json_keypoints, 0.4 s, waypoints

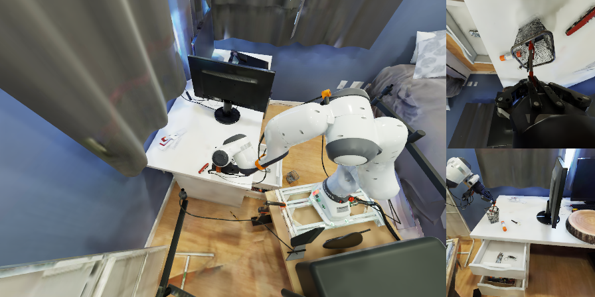R 344 474 170, 61 -23 -76, 31 95 -3, 10. Camera -216 602 1046, 54 -10 -84, -18 -98 0
{"arm": {"points": [270.7, 501.5, 261.3, 339.1, 460.1, 170.6, 348.4, 488.7, 169.5]}}

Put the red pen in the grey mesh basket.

{"arm": {"points": [264.4, 523.4, 231.4, 343.8, 487.6, 148.3, 349.9, 507.1, 148.2]}}
